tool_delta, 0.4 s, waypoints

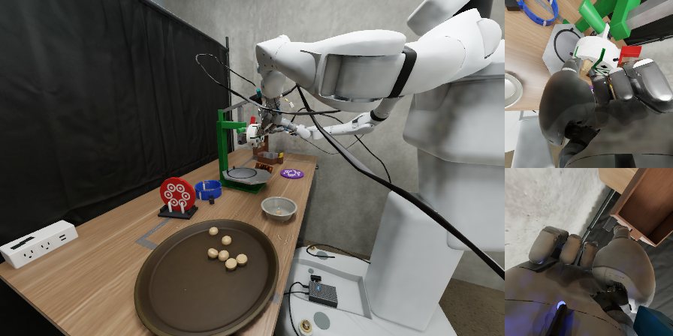R 129 176 1372, -74 50 45, 28 84 -47, 50, tips -25 -126 246, -21 -187 247, -3 -140 142, 17 -141 135, 35 -148 125. L 28 123 783, -68 66 33, 44 0 90, 16, tips -56 152 220, -57 180 223, -30 149 127, -9 151 124, 10 157 116. Camera 407, 0 34 94, 100 1 0

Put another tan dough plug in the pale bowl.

R500500500500500500502t500500500i500500500 L488504486499495501484
